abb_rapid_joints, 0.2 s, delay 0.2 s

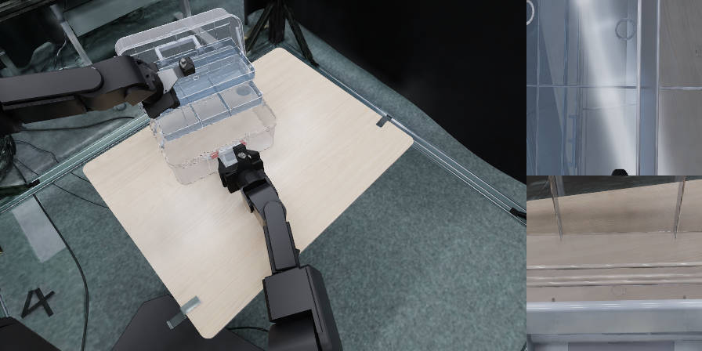R joints -37 0 46 -57 -24 19 9, 552 141 64, 55 80 -23, 82 -57 0, 67. L joints 81 -52 -89 95 62 12 -63, 549 286 212, 54 6 -84, -50 -78 -38, 0. Camera 182 -137 744, 45 22 -86, 45 -89 0
T_ROB_R: MoveAbsJ [-37.1,-0.3,45.6,-57.0,-24.1,18.7,8.7], vmax, fine, tool0;
T_ROB_R: g_MoveTo 66.5;
T_ROB_L: MoveAbsJ [80.7,-52.3,-89.3,95.1,62.3,11.7,-62.9], vmax, fine, tool0;
T_ROB_L: g_MoveTo 0.0;

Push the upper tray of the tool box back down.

T_ROB_R: MoveAbsJ [-36.9,-0.5,45.6,-57.1,-24.1,17.7,10.2], vmax, fine, tool0;
T_ROB_R: g_MoveTo 55.6;
T_ROB_L: MoveAbsJ [79.8,-51.3,-90.2,98.9,60.5,15.1,-63.4], vmax, fine, tool0;
